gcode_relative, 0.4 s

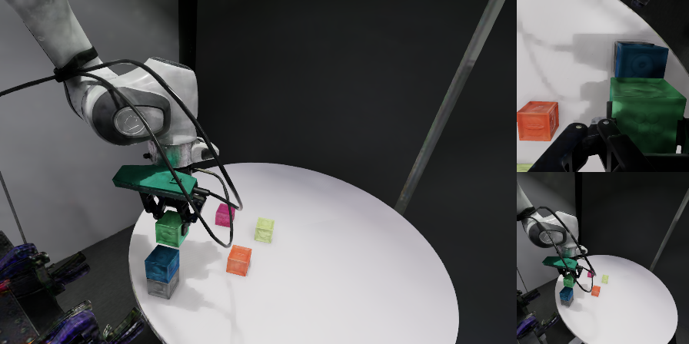R 411 -96 167, -3 -1 -100, -45 89 0, 50. Camera 120 -480 573, 75 47 -46, 59 -80 13

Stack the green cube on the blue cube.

G91 G1 X-15.5 Y-2.2 Z-17.1 A0.3 B0.1 C-0.2 S10.5
